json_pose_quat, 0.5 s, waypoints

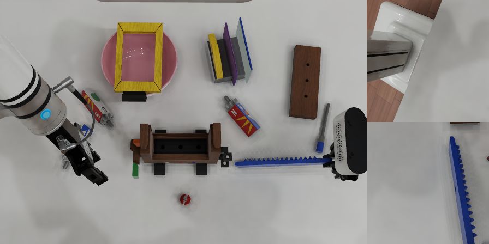R 340 -270 48, 1 27 -96, 100 1 2, 8. L 299 143 204, -32 -32 -89, 82 38 -43, 36. Camera 165 5 950, 27 0 -96, 0 -100 0
{"right": {"position": [0.340, -0.270, 0.048], "rotation": [0.089, -0.697, -0.704, -0.100], "gripper": 0.008}, "left": {"position": [0.299, 0.143, 0.204], "rotation": [0.053, -0.510, -0.829, 0.224], "gripper": 0.036}}

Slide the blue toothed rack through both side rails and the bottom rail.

{"right": {"position": [0.348, -0.248, 0.036], "rotation": [0.091, -0.699, -0.702, -0.100], "gripper": 0.000}, "left": {"position": [0.315, 0.122, 0.192], "rotation": [0.044, -0.744, -0.653, 0.132], "gripper": 0.037}}
